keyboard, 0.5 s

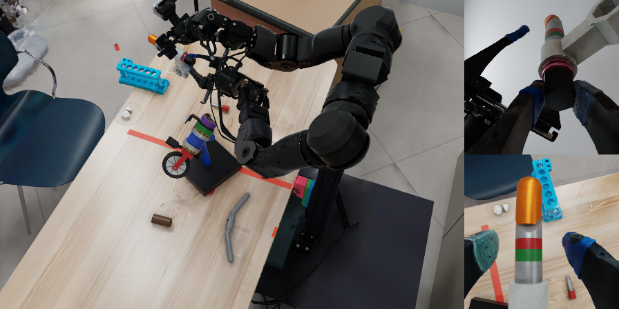R -175 921 979, -57 69 45, 59 -4 81, 51. L -111 939 927, -83 -7 55, -42 73 -55, 21. Camera 1240, 0 83 56, 100 0 0

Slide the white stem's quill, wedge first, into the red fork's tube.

R> a7 r1 s4 q2 j2 L> a11 r4 w1 q1 x21
